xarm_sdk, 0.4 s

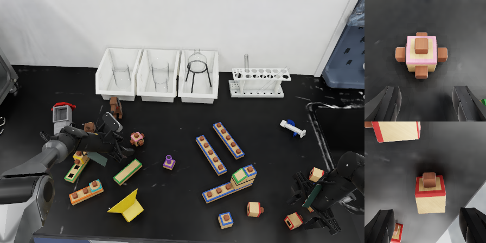R 289 -282 62, -9 27 -96, -92 -39 -3, 55. L 506 244 31, 46 -51 -73, -73 -68 2, 46. Camera -1 24 766, 65 3 -76, 5 -100 0
right.set_servo_cartesian([288.8, -281.8, 61.8, -178.4, 16.2, -66.4])
right.set_gripper_position(478)
left.set_servo_cartesian([506.0, 244.4, 30.8, 178.5, -43.5, -46.3])
left.set_gripper_position(401)

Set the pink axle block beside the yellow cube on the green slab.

right.set_servo_cartesian([288.8, -281.8, 61.8, -178.3, 16.3, -66.4])
right.set_gripper_position(481)
left.set_servo_cartesian([512.9, 245.4, 48.0, 180.7, -45.7, -47.2])
left.set_gripper_position(394)
